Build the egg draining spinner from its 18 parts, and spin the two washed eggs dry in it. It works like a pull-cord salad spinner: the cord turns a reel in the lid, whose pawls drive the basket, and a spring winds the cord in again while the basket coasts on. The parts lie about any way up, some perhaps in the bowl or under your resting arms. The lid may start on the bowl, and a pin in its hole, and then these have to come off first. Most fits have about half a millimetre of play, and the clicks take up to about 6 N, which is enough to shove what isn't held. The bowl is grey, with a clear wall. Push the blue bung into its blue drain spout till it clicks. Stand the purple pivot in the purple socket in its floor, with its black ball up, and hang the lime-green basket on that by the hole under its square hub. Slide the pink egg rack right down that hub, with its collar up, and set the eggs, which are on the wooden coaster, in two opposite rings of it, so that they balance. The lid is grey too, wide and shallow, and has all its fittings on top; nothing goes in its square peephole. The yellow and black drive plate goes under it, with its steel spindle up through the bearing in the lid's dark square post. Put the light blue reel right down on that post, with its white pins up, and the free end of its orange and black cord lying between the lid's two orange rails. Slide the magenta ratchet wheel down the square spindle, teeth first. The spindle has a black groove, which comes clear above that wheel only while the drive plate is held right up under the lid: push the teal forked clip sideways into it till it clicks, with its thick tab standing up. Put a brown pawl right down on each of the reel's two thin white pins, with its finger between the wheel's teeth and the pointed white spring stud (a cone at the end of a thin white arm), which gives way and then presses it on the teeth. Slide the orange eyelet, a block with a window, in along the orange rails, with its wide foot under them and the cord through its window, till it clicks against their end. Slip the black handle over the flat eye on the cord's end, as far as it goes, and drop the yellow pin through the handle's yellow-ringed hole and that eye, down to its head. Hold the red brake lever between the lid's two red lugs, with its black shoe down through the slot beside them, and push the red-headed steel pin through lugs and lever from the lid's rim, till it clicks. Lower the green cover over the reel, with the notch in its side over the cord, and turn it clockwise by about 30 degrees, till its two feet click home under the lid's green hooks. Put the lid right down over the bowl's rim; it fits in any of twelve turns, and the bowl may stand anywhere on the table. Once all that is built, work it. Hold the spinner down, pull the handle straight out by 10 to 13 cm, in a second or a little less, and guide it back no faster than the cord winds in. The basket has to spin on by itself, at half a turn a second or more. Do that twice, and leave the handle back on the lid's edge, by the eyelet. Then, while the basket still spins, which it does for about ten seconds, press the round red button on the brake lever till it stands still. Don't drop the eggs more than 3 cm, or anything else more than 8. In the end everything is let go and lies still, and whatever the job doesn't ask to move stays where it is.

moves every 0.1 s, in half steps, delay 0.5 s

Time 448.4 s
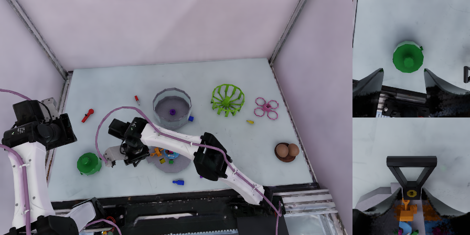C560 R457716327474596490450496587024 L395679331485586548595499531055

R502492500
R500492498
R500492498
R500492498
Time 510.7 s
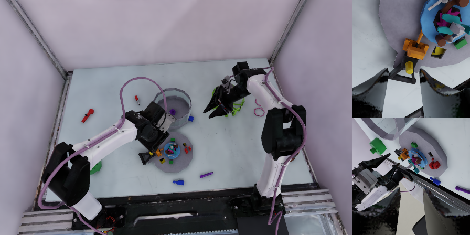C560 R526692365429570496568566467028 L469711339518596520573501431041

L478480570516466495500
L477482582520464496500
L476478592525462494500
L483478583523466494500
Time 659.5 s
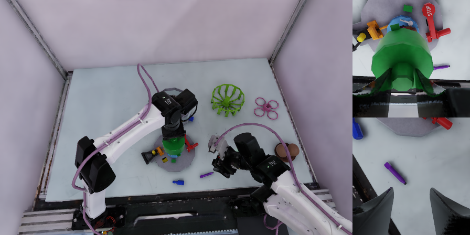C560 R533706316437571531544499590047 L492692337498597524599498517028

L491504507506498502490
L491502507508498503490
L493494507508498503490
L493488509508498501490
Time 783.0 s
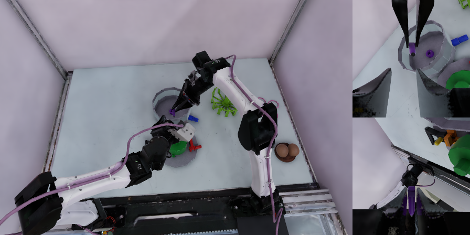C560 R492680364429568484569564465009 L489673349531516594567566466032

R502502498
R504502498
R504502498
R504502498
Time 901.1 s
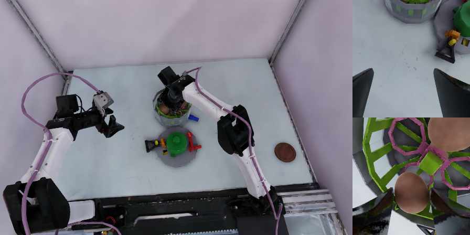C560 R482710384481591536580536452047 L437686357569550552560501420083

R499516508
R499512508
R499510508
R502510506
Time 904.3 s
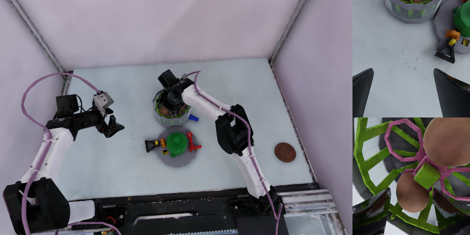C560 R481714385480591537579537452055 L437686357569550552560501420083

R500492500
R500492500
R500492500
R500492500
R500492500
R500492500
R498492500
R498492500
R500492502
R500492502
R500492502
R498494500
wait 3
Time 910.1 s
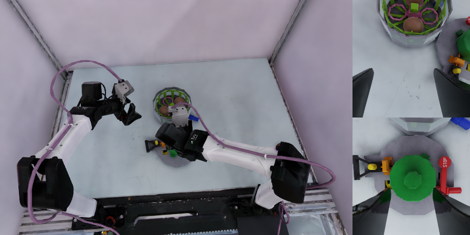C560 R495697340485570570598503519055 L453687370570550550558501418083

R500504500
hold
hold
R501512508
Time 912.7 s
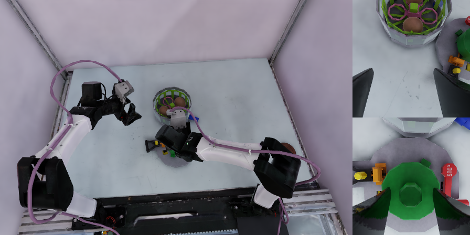C560 R495708344487570570598500519044 L453687370571550550558501418083

R498500496
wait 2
R498492494 L486500479492486503500
R499482490 L471498456485472507500
R503466484 L455500436477460512500
R508450479 L444504425473452516500
R518422479 L438516425466448517500
R526396482 L436532423460446519500
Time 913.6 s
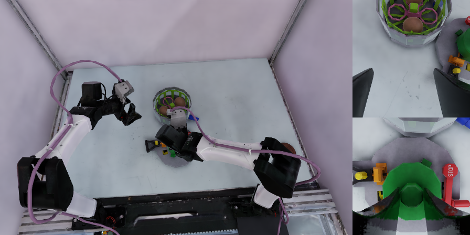C560 R494708344486570570598501519028 L453687370571550550558501418083

R521396490505500506490 L451542442465458515500
R520376498509500511490 L452540444467460515500
R515360507515500515490 L455540442467460515500
R511362513517500517490 L458536444471464514500
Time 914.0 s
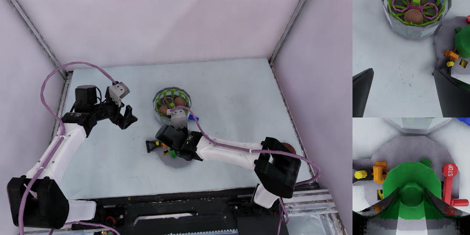C560 R496707342488573568598499518028 L449682363561554557569499427083

R517352515519500518490 L457528438473462516500
R523348514517500517490 L455526436471460516500
R525362516517500515490 L459528442473464516500
R524360530517498515490 L453528438471460516500
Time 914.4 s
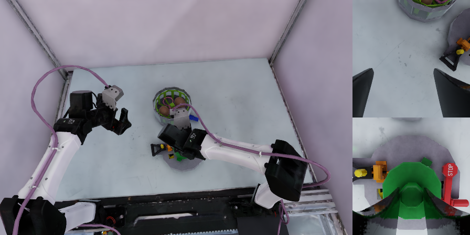C560 R501702338492577563598494520028 L442683355547565560581495442083

R523362542517494515490 L449524436470458518500
R517376541515494513490 L456520444475464516500
R503394562517488515490 L456514446477464516500
R490414575517480513490 L454510450477464516500
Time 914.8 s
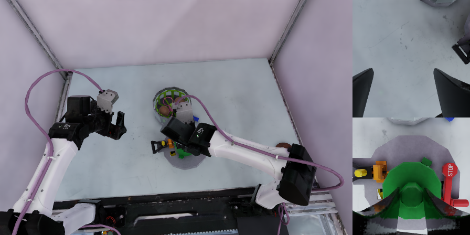C560 R503691338490577563598496521028 L437683347535572560589494455083

R484430575517480513490 L457508458481466514500
R472436592519478514490 L468504471487476513500
R460438601521476516490 L477506482491482509500
R454432595522476520490 L483504493495488510500
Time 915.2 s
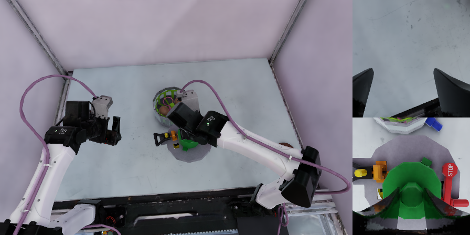C560 R507680342488577563597496522028 L431685339522580555595494471083

R449426604524476522490 L486504497497492508500
R451422608526474524490 L486502499499494508500
R452418598526476522490 L488502501499494508500
R449422604528476522490 L490502501500496506500
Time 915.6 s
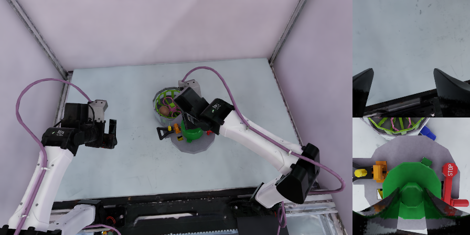C560 R509679351486579559595495529028 L428685334513585551598496482083

R445424604528474522490 L494500502
R448422594526476522490
R440426593528476522490
R438428591528478522490
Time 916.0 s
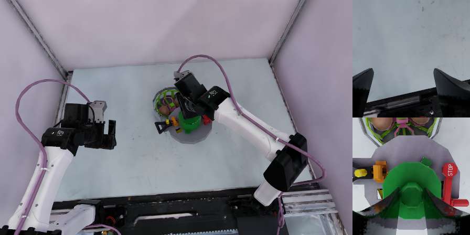C560 R506680362479581556592497538028 L427686333511586550599497485083

R429430587528478522490
R427430580526478522490
R436430569526482520490
R447430556526486520490
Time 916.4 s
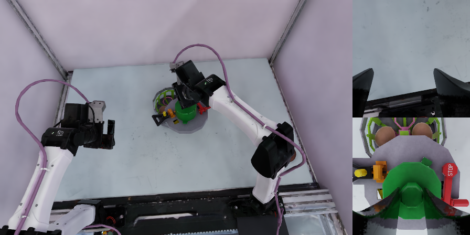C560 R502681373473581553588499547028 L426686333508586550599499487083

R460432545525488518490
R467434541525490518490
R469436542523492518490
R473442536523496518490
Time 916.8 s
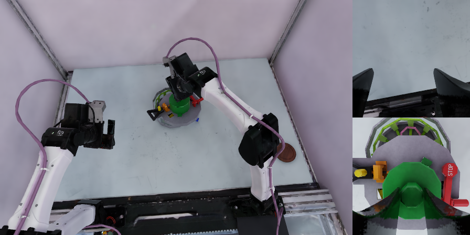C560 R495684383466580550584501555028 L426685333507586550599499486083

R477448534523498516490
R481454533523498516490
R481460533523498516490
R481462531521498516490
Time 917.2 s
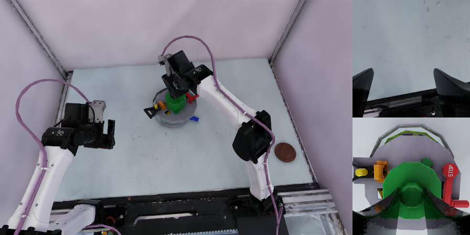C560 R492684386463579550581501559028 L426686333507586550599499486083

R484460527519500514490
R486460525517500513490
R486460525517500513490
R486460523517500513490
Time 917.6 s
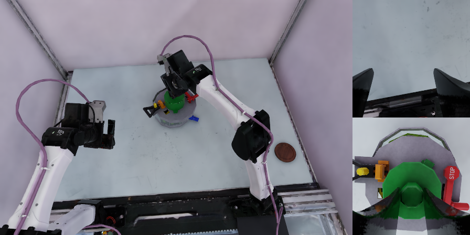C560 R491685387462578550580501560028 L426686333507586550599499486083

R486460525517500513490
R486460523517500513490
R486460523517500513490
R488460523517500511490
R490462521515500509490
R493464517513500509490
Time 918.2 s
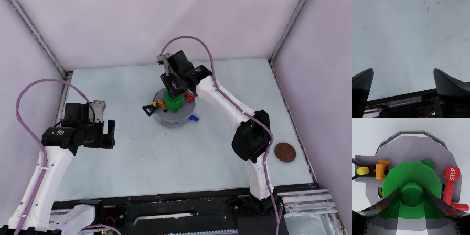C560 R490685387461577551580501560028 L426686333507586550599499486083

R495464516511500507490
R497466512512502505490
R499468510510502505490
R502472506508502503490
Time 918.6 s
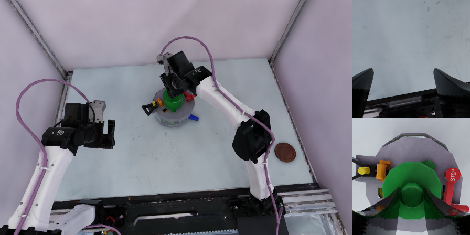C560 R489685388459575552580502561028 L426686333507586550599499486083

R502478496
R503484488
R501486486
R501486488
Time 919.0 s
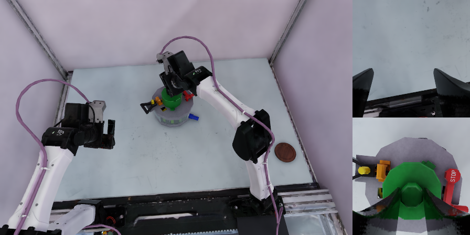C560 R488684390457572554579502561028 L426686333507586550599499486083

R503490488
R503496492
R502500496
hold
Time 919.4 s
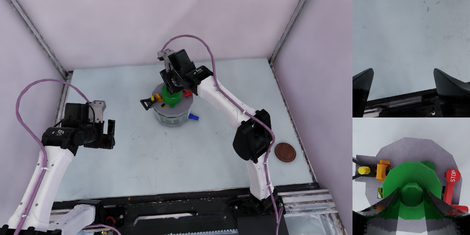C560 R488682392457570557580501560028 L426686333507586550599499486083

hold
R498504502
R498506502
R498506502
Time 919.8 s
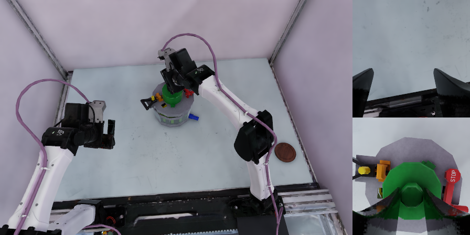C560 R489680391457570556580501560028 L426686333507586550599499486083

R496506502500498500490 L516500521508512497500
R496508502500496500490 L535500541515526491500
R494510504500494500490 L547500564523538488500
R494510504500492500490 L552498578529544486500
R492512501500490500490 L554498583533548485500
R490514501500490500490 L556498583535550485500
R486514501498488502490 L556500583535550485500
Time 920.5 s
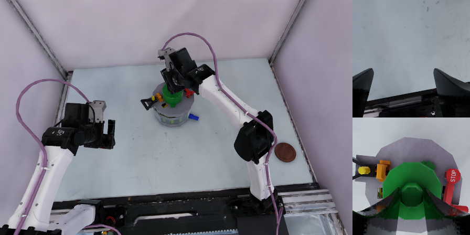C560 R489680391457571556580501560028 L426686334509586550599499485083

R486516503498488502490 L555498585536550483500
R486516503498488502490 L556496583537550483500
R488520503498488502490 L554494581537550483500
R490522505498492502490 L539490559531538486500
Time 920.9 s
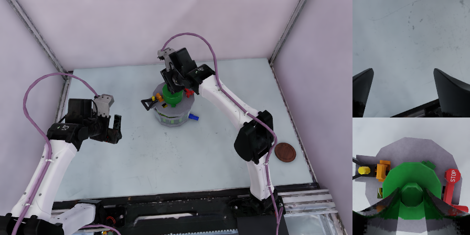C560 R489680391457571556579500561028 L433686343524580555594495467083

R490524505498492500490 L534490555529534488500
R491524507498492500490 L530486549529530488500
R489524507498492500490 L530484549527530490500
R489526507496492502490 L523484544525526490500
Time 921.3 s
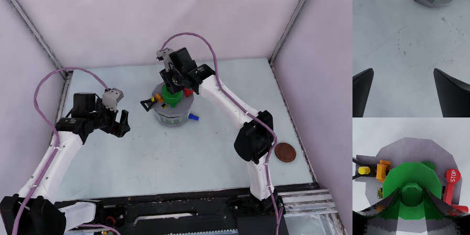C560 R488679390454570554576500564028 L441687354542570557584493447083

R489526507496494502490 L519480540523522492500
R489526507496494502490 L515478535523518492500
R491524507 L513478533521518494500
R491520507 L514480531521516494500
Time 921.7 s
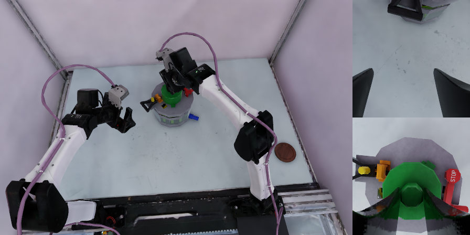C560 R488679390453570554575500566028 L447688360555563556575494434083

R494512504 L512482529519516493500
R496500502502498500490 L510482527519514493500
R498492502 L508482523517512493500
R500492502 L504482520514510495500
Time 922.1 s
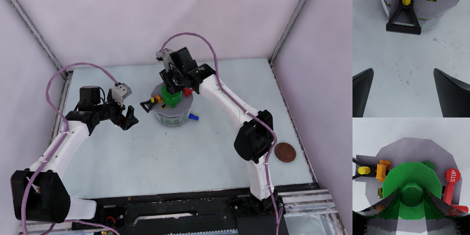C560 R488681390451570552573501568028 L450688364561558554568495427083

R500494500 L501484516512506495500
R500494498 L499484514510506497500
R502496498 L497486512510504497500
R502496498 L497488510508504497500
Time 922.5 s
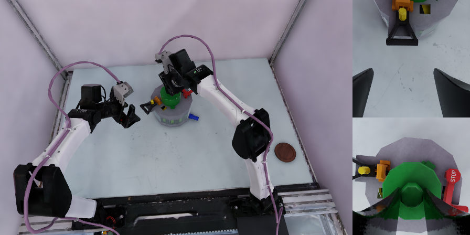C560 R487684391451571550572502569028 L452688367566554552564497423083

R502496498 L495488510508502497500
R502496498 L497490508506502498500
R502496498 L500494506
R502496498
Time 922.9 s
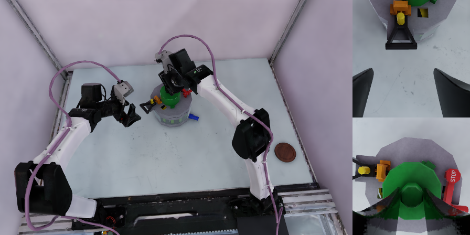C560 R487683391450571550572501569028 L453687368567553552562498422083

R502496498
R502496498
R500496498
R502496498
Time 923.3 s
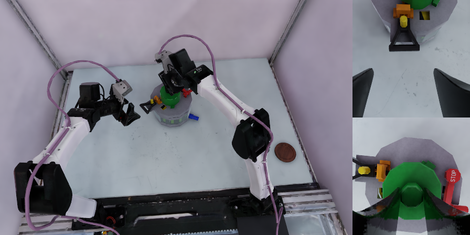C560 R487683391450571550572501569028 L452686369568551553562499421083

R502496498
R500496498
R502496498
R502498496
R502498496
R502500496
R504502494
R504502494
R505504492
R504508494
R505512492
R504512494
R504512494
R502508494
R502508496
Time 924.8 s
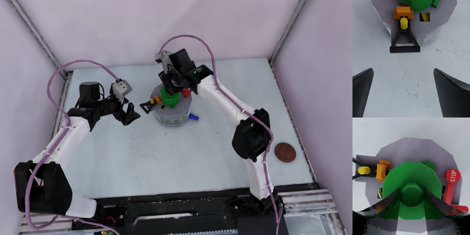C560 R487684391451571550572501569028 L452685369569550553561500421083

R502508494
R502506494
R502506494
R502504496
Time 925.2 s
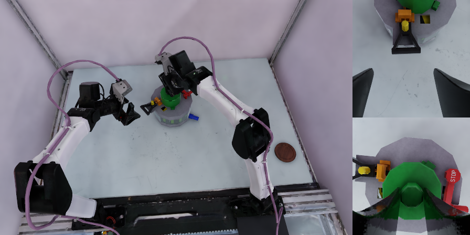C560 R487686391451572550572501569028 L452685369569550553561500421083

R502504496
R502504496
R502506494
R500510496
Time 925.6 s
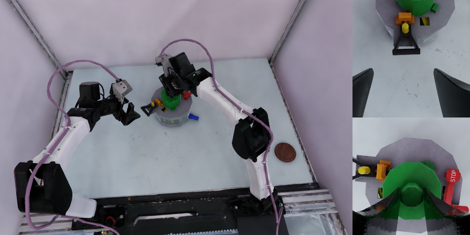C560 R487688391451572550572501569028 L452685369569550553561500421083

R500512496
R500514496
R500518496
R500520496
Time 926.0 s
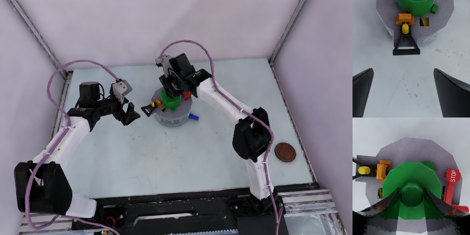C560 R487689391451572550572501569028 L452685369569550553561500421083

R500520496
R500520496
R500520498
R500520498
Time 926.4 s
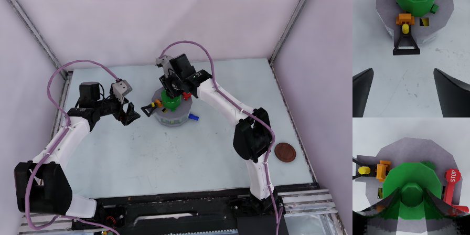C560 R487689391451571550572501569028 L452685369569550553561500421083

R500520496
R500520496
R500518498
R502518498
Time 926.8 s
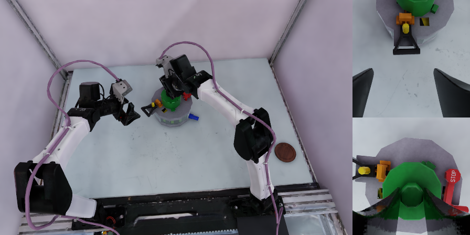C560 R487689391450570551572501569028 L452685369568550553561500421083

R502518498
R502518498
R502518498
R502518498
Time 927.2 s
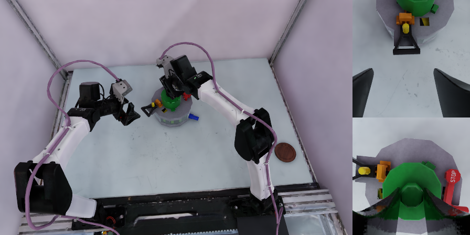C560 R487689391450570551572501569028 L452685369568550553561500421083

R502518498
R502518498
R502516498
R502516498
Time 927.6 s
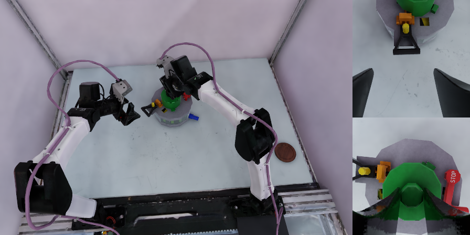C560 R487689391449569552572501569028 L452685369568550553561500421083

R502516498
R502516496
R502514496
R502514496
R503522486490498495490
R504530476487498493490
R509536469483498491490
R515544463479498488490
R519552457475498486490
R524560450471498484490
R529566442467498481490
R531572436464496479490
R531574434464496479490
R536578431462498477490
R538582427458498475490
R538584425458500475490
R542584427458504475490
R544584427458508475490
R546584429458512473490
R548584430458516473490
R550584430458520473490
R552584432460522473490
R554584432460524473490
R556584432460524473490
R552584432460520473490
R550584432458516473490
R548584432458512473490
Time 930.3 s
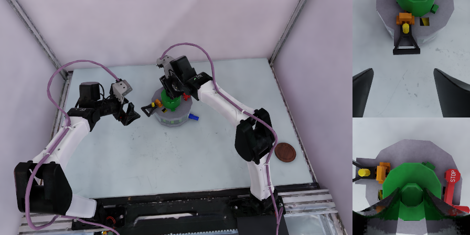C560 R487689391451569553574501567028 L452685369568550553561500421083

R548584432458510473490
R548584430458510473490
R548584430458510473490
R548584432458510473490
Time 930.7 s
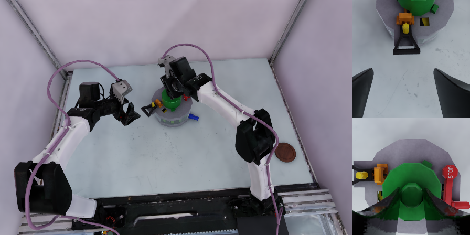C560 R488689391454569557579501562028 L452685369568550553561500421083

R548584432458510473490
R542582427460504475490 L512514505
R536580427460500475490 L521526508
R536580427460500475490 L519528510
R536580427460500475490 L525532510502498500500
R536580427460500475490 L523532508
R536580427460500475490 L523532508502496500500
R536580427460500475490 L519528508
R536580427460500475490 L517524507
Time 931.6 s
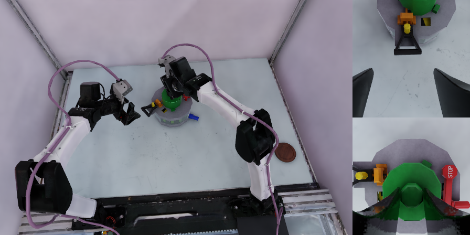C560 R488689391455569557579501561028 L452687370568550553561500421083

R536580427460500475490 L515520507
R536580427460500475490 L518522505502498500500
R538580427460500475490 L518526503
R538580427460500475490 L520526502500498500500
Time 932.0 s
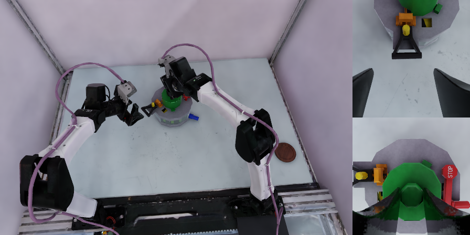C560 R488689391455569557579501561028 L455691372567551554562500422083

R536580427460500475490 L516520501
R536580427460500475490 L512514499
R536580427460500475490 L508510499
R536580427460500475490 L508510497
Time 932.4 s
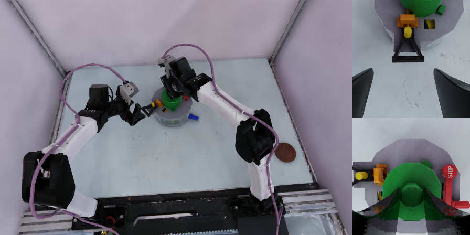C560 R488689391455569557579501561028 L456693373567551555563501422083

R536580427460500475490 L508510495
R536580427460500475490 L508510495
R538580427460500475490 L506510495
R538580427460500475490 L506504498
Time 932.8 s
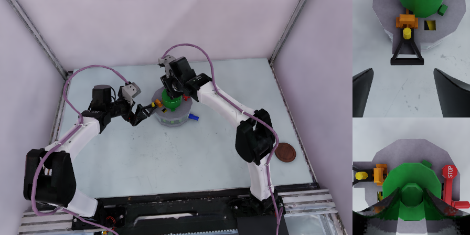C560 R488689391455569557579501561028 L457694374566551555564501423083

R538580427460500475490
R536580427460500475490
R536580427460500475490
R536580427460500475490
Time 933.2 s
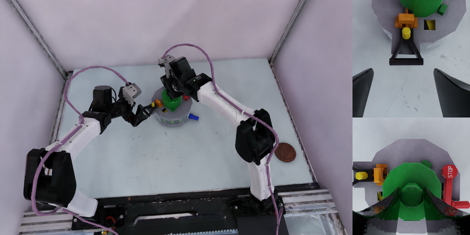C560 R488689391455569557579501561028 L458695373566551555564501423083

R538580427460500475490
R536580427460500475490 L506512504
R538580427460500475490 L509522507500498498500
R538580427460500475490 L509522507
